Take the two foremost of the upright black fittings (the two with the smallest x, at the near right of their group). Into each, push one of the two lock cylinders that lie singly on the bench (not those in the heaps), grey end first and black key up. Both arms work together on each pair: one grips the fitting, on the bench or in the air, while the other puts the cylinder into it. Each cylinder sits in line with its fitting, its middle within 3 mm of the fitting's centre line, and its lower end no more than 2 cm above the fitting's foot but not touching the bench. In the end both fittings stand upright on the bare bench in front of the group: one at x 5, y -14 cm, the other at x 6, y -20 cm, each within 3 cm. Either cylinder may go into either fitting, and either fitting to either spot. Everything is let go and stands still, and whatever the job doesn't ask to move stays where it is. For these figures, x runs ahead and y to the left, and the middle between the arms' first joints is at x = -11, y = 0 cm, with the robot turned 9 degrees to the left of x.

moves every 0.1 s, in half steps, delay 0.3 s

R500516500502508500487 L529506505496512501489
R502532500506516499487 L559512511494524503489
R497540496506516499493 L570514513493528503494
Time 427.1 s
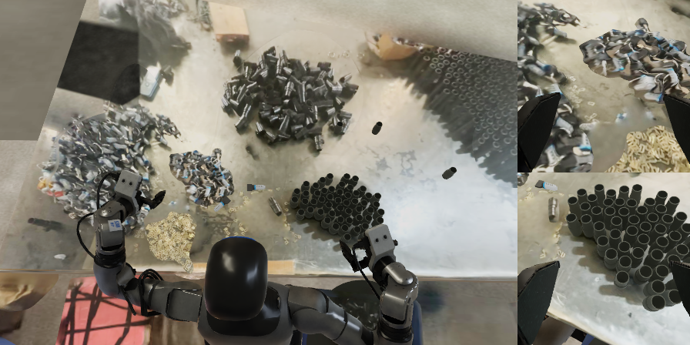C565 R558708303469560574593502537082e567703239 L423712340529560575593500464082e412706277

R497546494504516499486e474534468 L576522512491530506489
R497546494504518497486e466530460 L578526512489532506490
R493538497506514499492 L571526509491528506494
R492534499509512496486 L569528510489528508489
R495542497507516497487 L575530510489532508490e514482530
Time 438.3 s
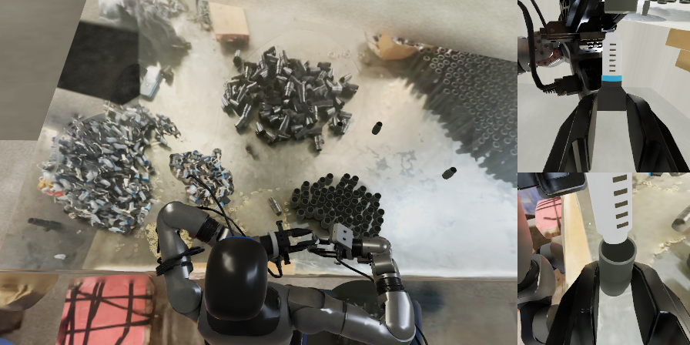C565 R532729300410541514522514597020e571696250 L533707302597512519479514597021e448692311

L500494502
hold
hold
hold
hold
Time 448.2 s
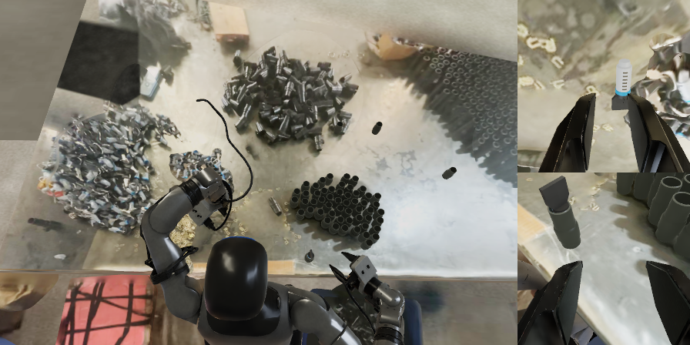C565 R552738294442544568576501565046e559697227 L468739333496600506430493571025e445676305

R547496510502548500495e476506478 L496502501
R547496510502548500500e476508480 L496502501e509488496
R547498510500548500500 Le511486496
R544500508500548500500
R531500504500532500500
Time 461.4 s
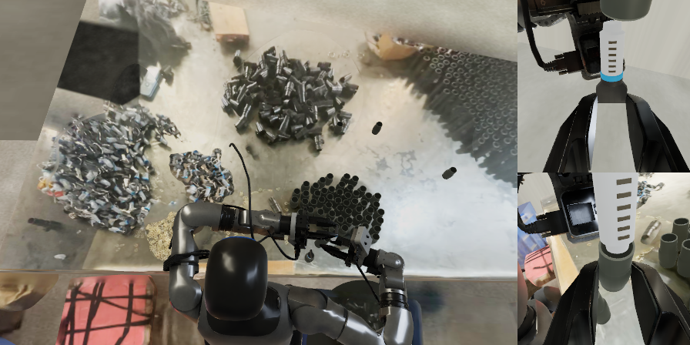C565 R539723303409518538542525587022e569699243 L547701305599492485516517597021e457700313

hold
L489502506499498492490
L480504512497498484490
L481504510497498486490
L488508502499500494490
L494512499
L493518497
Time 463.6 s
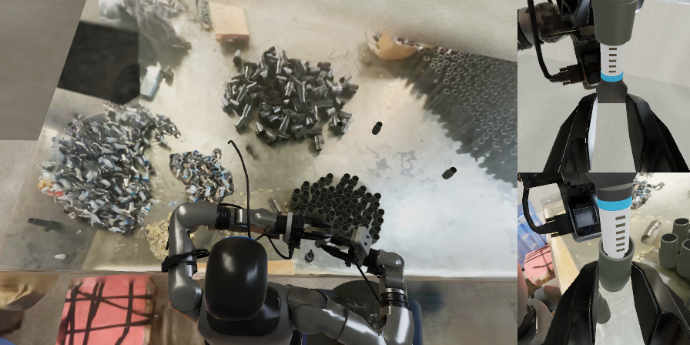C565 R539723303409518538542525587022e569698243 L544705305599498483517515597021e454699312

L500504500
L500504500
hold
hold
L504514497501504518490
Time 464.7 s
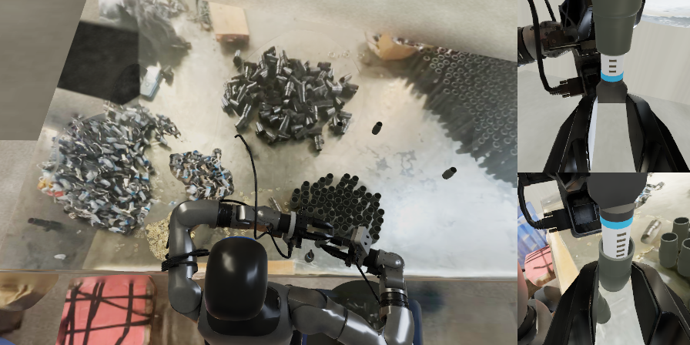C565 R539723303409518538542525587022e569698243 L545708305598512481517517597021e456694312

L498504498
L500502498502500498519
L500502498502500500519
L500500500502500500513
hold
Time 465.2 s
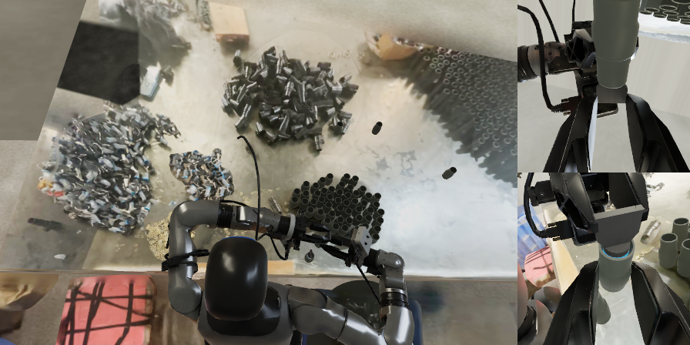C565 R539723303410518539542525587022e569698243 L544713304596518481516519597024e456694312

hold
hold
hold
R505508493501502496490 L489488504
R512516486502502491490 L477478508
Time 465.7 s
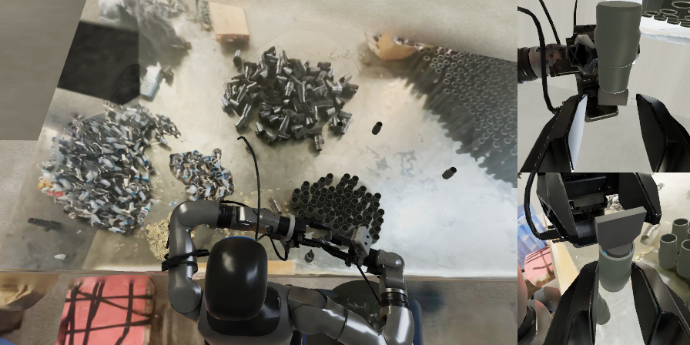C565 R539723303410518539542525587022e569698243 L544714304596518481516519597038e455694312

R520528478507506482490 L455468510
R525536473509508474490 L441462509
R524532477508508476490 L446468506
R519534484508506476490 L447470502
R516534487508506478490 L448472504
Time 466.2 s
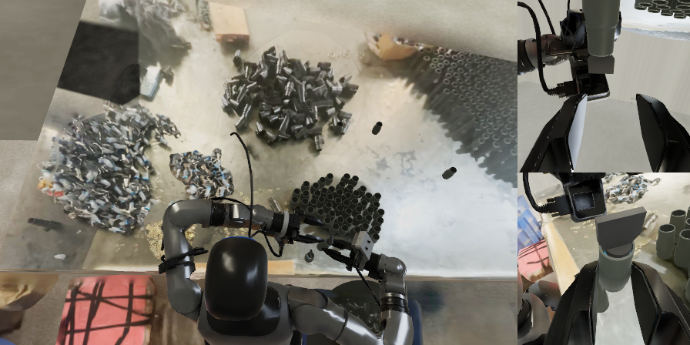C565 R541726300412522542546520586022e568699241 L539710306597519482515516598038e451692311

R516536487506506479490e494498489 L448474506
R512534488503504483490e497496493 L460480501
R508534490502504487490 L477488498
R507532493502504489490 L491492498
R505530493501504492490 L498496498
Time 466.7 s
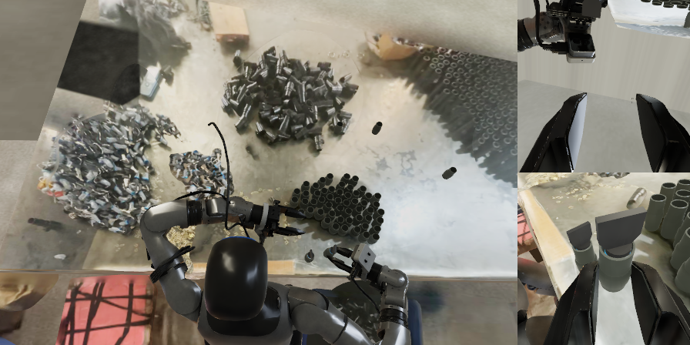C565 R545733297419533548553506585022e565700236 L526704309597519482515516597038e439688307

R503526493499502494490 L498496500
R501520494
R501518494
R501518496
R501518496
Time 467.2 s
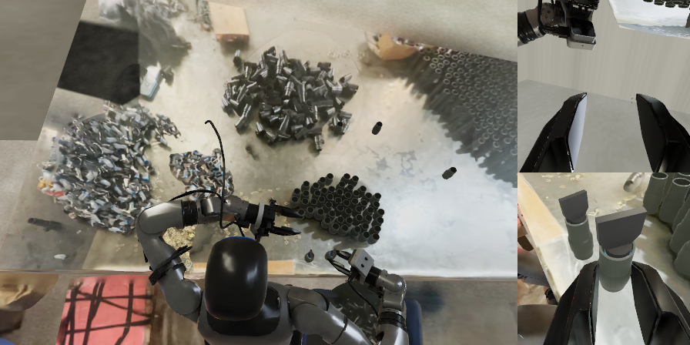C565 R547738296422537551555501584022e565702235 L525703308596519481516517597038e437687306

R499518494
R499516494
R499512494498500498527
R499508494498500498527
R499508494498500500518
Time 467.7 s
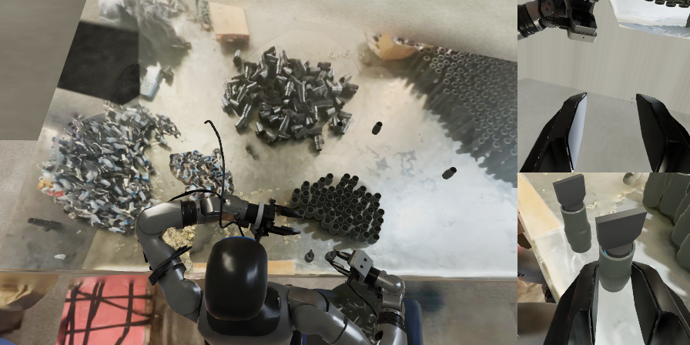C565 R547741296423538551555500583022e565704235 L524703308596518480516518597038e437687306

R499506496
R499506496
R499504496
R499504496
hold
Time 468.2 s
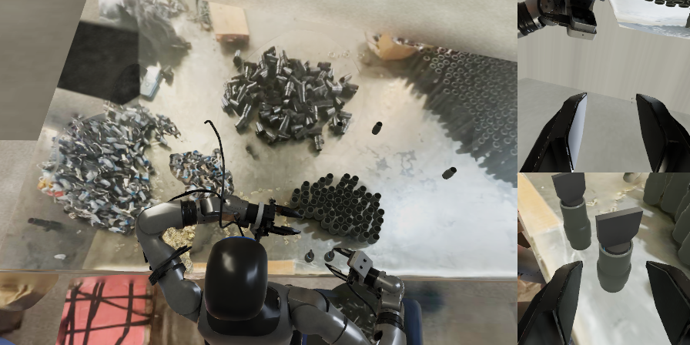C565 R547741296423538551555499583047e565704235 L524703309596518481516518597038e437687306

hold
hold
hold
R509494494
R518488488
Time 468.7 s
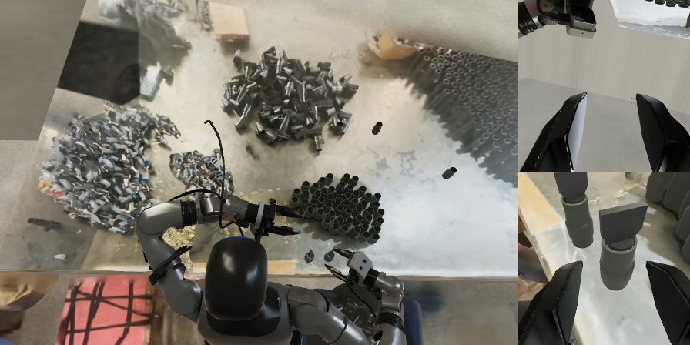C565 R547742296423538551555501583047e564704235 L524703309596518481516518597038e437687306

R535466481500508500500
R547448479502514500500
R554430476504522499500
R557418477506526501500
R539440489506520501500
R517464503508508501500
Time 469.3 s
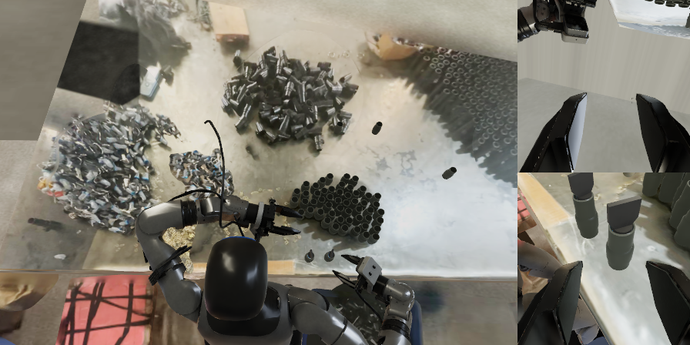C565 R553738290425540553559503581047e563700233 L524703309596518481516518597038e437687306

R505484507506502501500
R503492504
R503494504
R503494504
R505494503
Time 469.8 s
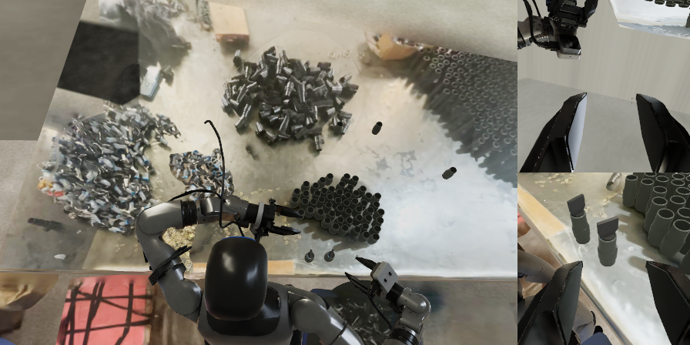C565 R558730288430539560566501575047e561695229 L524703309596518481516518597038e437687306

R502496502
hold
hold
hold
hold
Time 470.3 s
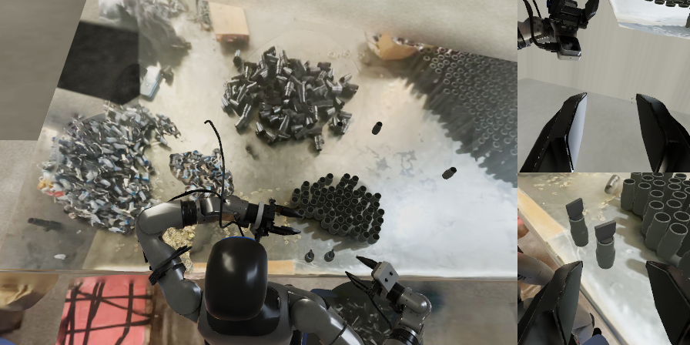C565 R559729288430538561566501575047e561695229 L524703309596518481516518597038e437687306

hold
hold
hold
hold
hold
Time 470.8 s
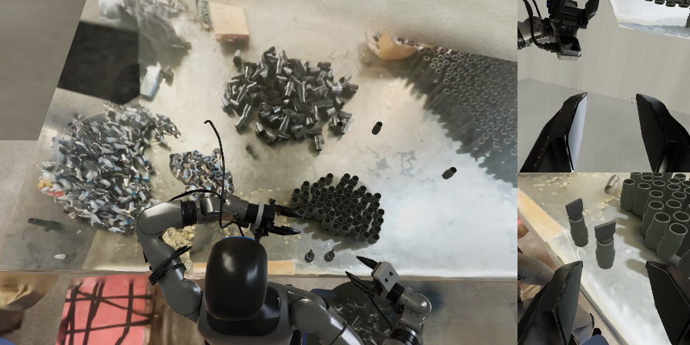C565 R559729288431538561566501575047e561695229 L524703309596518481516518597038e437687306

hold
hold
hold
hold
hold
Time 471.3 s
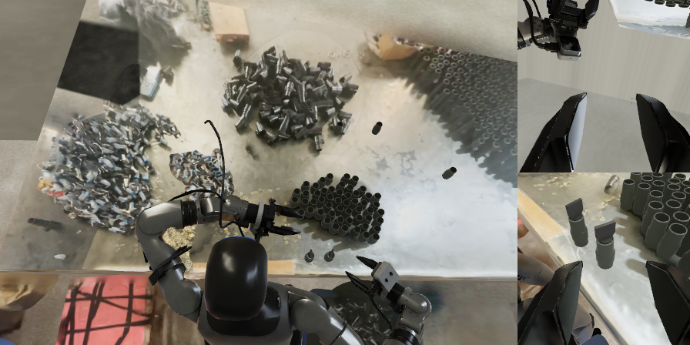C565 R559729288431538561566501575047e561695229 L524703309596518481516518597038e437687306

done
